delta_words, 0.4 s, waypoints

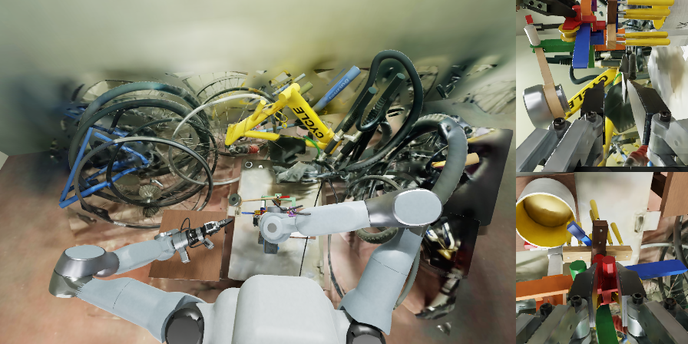R 3 960 276, -15 92 36, -99 -16 2, 16. L -132 1014 285, 92 -2 40, 0 100 3, 19. Camera 1187, -1 89 46, 100 1 0

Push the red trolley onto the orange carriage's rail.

R right 13 up 1 near 1 tipaway 1 open 1 L away 1 tipaway 0 close 1
